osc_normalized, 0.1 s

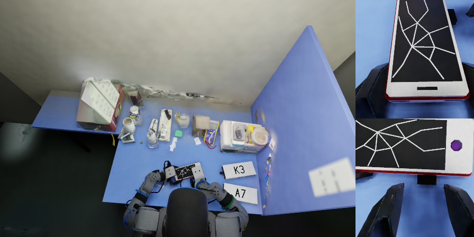R 207 -54 41, 48 18 -86, 36 -93 0, 42. L 231 37 11, 30 -82 -48, -94 -34 0, 69. Camera 6 42 1026, 50 2 -87, 8 -100 2

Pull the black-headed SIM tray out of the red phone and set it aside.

[0.001, -0.006, -0.005, 0.000, 0.000, 0.000, -0.03, 0.000, 0.000, 0.000, 0.000, 0.000, 0.000, -0.41]
